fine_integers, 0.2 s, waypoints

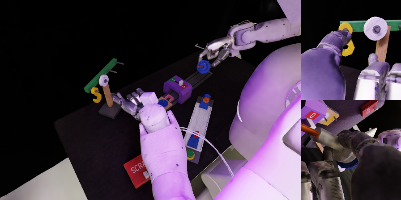R 410 -97 194, -17 62 -77, -97 -24 1, 14, tips -52 -84 193, -47 -103 193, -28 -77 100, -9 -79 93, 10 -87 83. L 492 339 226, 91 20 36, 41 -59 -69, 43, tips -53 70 198, -51 122 199, -23 75 103, -3 77 97, 16 85 87. Camera 59 525 703, 52 -42 -75, -63 -78 -1
41036,-9668,19412,-20668,16183,7558,1393,-5216,-8438,19280,-4749,-10277,19305,-2767,-7663,9969,-889,-7931,9332,957,-8680,8287,49225,33935,22584,-13528,4316,-17863,4325,-5336,7007,19837,-5145,12201,19884,-2260,7527,10279,-293,7734,9710,1565,8472,8724

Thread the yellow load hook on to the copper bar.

41025,-9685,19416,-20788,16118,7559,0,-5224,-8398,19307,-4747,-10273,19302,-2767,-7663,9969,-889,-7931,9332,953,-8686,8282,50487,35626,22579,-15000,3084,-17381,4587,-5277,7118,19815,-5106,12106,19863,-2260,7526,10280,-293,7734,9710,1561,8478,8719
